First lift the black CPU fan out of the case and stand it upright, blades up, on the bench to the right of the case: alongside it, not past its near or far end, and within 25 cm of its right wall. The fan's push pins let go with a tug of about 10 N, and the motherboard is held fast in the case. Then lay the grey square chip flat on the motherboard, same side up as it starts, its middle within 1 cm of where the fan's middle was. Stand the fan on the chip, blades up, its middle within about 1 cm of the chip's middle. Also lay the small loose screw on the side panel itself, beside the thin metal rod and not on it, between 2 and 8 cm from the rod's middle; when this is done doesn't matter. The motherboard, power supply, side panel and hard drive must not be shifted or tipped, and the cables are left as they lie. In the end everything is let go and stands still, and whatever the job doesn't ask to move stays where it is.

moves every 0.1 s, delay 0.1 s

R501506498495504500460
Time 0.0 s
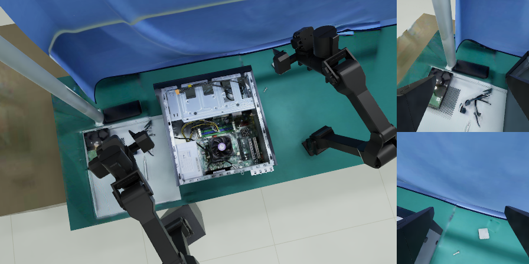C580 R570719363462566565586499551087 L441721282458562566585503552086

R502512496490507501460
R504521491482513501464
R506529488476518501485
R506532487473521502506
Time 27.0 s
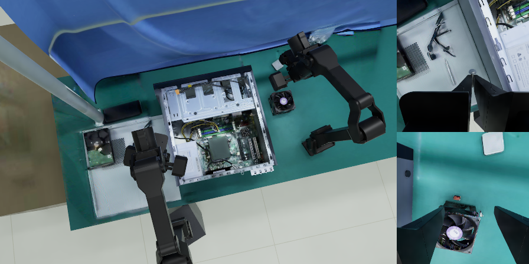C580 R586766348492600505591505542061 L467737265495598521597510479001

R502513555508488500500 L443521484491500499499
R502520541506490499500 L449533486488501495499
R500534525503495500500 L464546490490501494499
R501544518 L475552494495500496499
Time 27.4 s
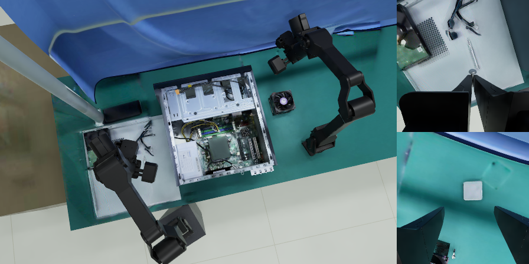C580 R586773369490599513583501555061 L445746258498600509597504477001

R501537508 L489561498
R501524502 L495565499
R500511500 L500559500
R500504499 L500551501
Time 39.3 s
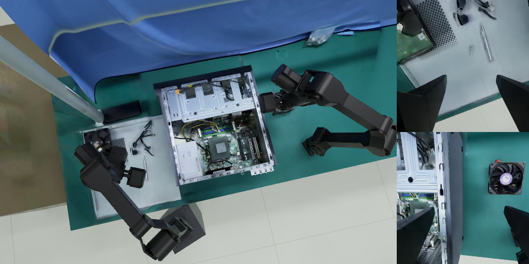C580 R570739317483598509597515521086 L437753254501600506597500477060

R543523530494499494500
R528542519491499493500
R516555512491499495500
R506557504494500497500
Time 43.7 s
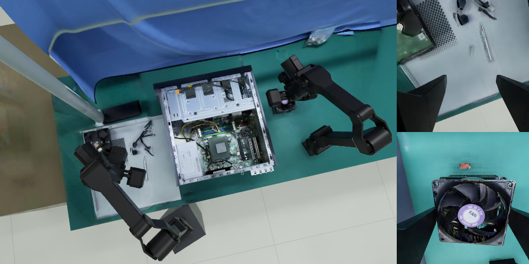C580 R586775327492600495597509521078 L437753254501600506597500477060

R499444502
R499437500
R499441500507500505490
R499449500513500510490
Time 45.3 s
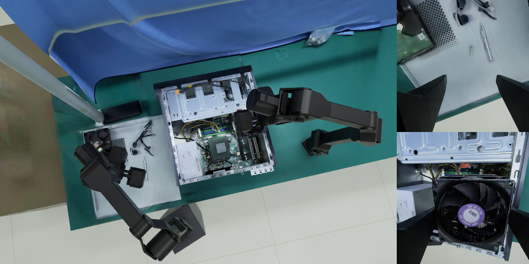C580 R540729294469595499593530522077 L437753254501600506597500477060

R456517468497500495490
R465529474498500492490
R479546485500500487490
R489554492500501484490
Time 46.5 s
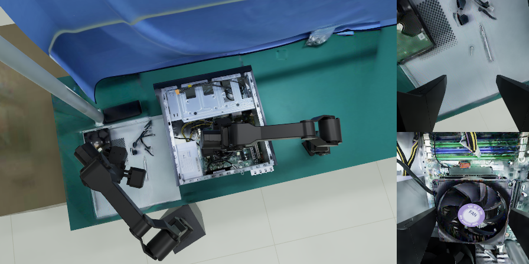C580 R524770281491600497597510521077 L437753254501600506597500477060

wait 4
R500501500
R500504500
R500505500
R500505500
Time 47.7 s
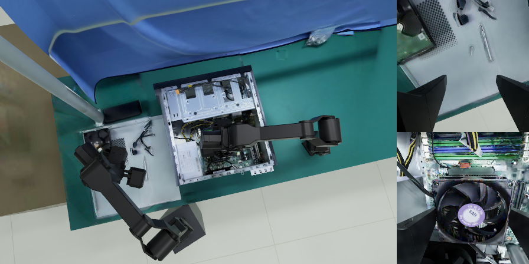C580 R523772280490599497597511521077 L437753254501600506597500477060

hold
hold
hold
hold
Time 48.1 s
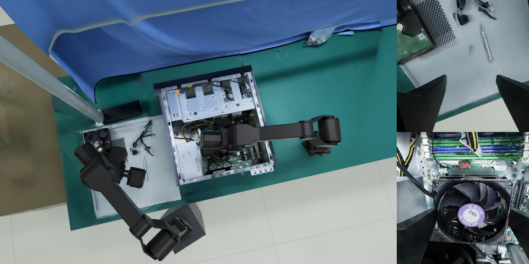C580 R523772280490599497597510521077 L437753254501600506597500477060

R500501500500500501514
R500501500500500501510
R500501500500500500510
hold
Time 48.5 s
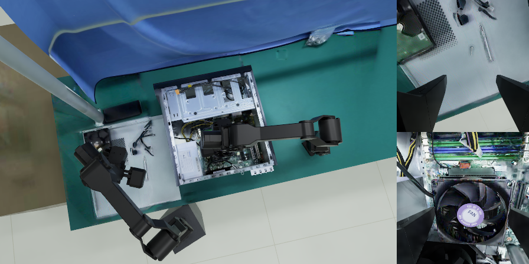C580 R523772280489599497597511521086 L437753254501600506597500477060

hold
hold
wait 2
R501494500
R500489500
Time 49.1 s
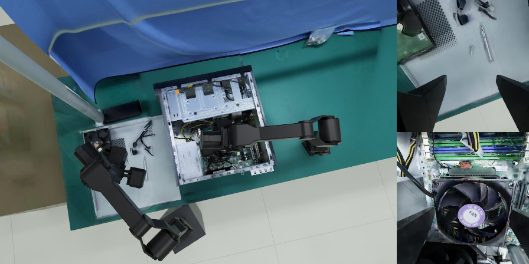C580 R523772280490599497597511521086 L437753254501600506597500477060

R499480500
R500474500
R502462501
R505454501
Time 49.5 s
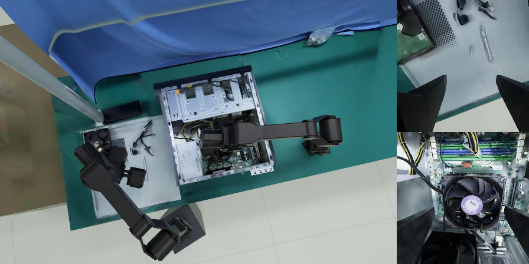C580 R523763280490599497597511521086 L437753254501600506597500477060

R508454501
R508459502500500501500
R505471502500500502500
R504482501500500503500
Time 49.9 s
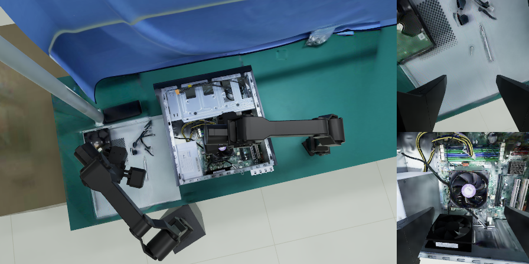C580 R525746281489599497597512521086 L437753254501600506597500477060

R502492500
R501497500
hold
hold
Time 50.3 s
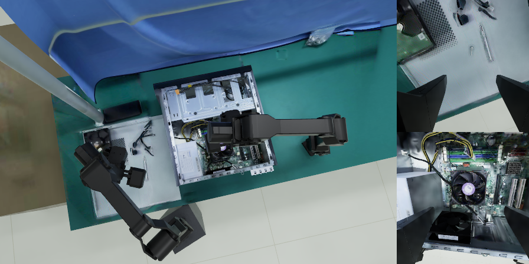C580 R526743281487599497597514521086 L437753254501600506597500477060

hold
hold
hold
hold
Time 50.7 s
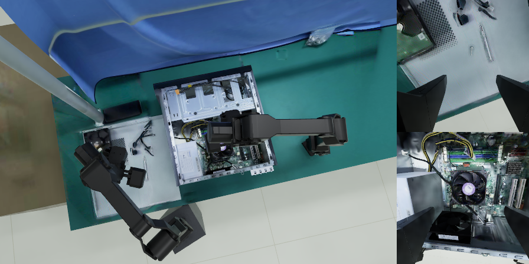C580 R526743281486599497597514521086 L437753254501600506597500477060

hold
hold
hold
hold
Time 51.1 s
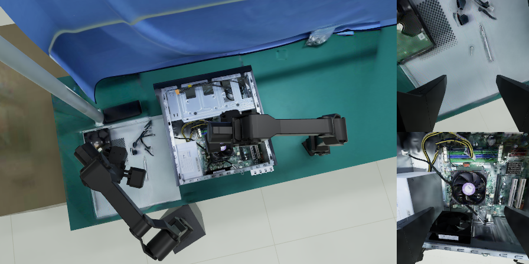C580 R526743281486599497597514521086 L437753254501600506597500477060

hold
hold
hold
hold
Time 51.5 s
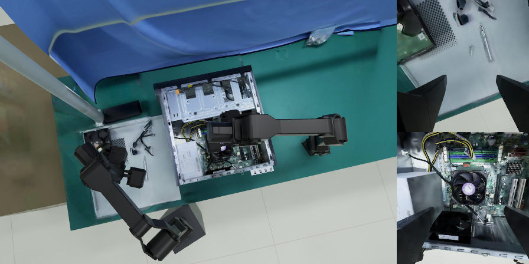C580 R526743281486599497597514521086 L437753254501600506597500477060

done
